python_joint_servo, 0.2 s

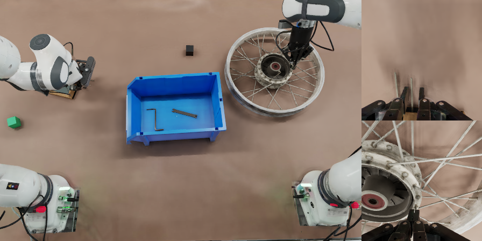R joints 4 27 2 -105 0 102 1, 494 -471 108, -50 -5 -87, 11 -99 0, 2. L joints -9 17 -3 -144 -9 168 100, 474 448 14, 6 -1 -100, -98 21 -6, 17. Camera -81 4 1065, 33 1 -94, -1 -100 -1
right.servo_j([0.067, 0.463, 0.034, -1.828, -0.006, 1.779, 0.020])
right.gripper.move(0.002)
left.servo_j([-0.152, 0.300, -0.048, -2.510, -0.151, 2.938, 1.751])
left.gripper.move(0.017)

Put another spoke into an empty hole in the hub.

right.servo_j([0.068, 0.468, 0.034, -1.829, -0.007, 1.786, 0.021])
right.gripper.move(0.000)
left.servo_j([-0.147, 0.304, -0.053, -2.501, -0.154, 2.930, 1.756])
left.gripper.move(0.016)
